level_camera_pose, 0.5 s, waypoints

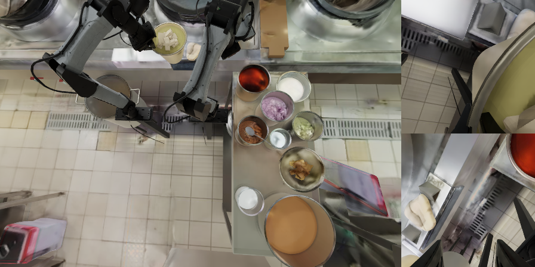R 63 562 445, 8 93 37, 45 30 -84, 44. L -240 603 502, 20 96 22, 89 -27 36, 6. Camera 870, -6 98 19, 100 6 0
R516640361508593537545530416044 L440651375520596522589473536006

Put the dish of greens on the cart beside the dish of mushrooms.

R486642365494593536579527445045 L449660374521596518593475527000
